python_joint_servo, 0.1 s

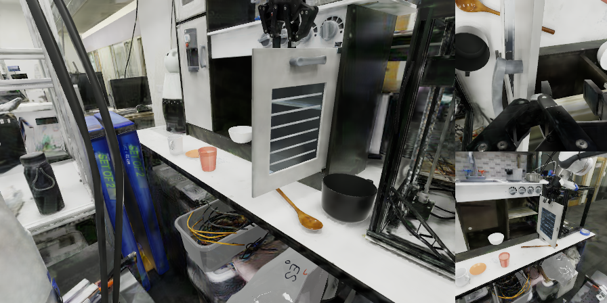R joints -7 -11 -2 -114 15 119 -7, 572 -38 416, 33 19 -92, 12 96 24, 40. Camera 63 -335 384, 67 65 -35, 69 -73 -3
arm.servo_j([-0.121, -0.198, -0.033, -1.996, 0.269, 2.080, -0.121])
arm.gripper.move(0.040)

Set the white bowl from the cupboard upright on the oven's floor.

arm.servo_j([-0.117, -0.220, -0.031, -2.029, 0.281, 2.111, -0.145])
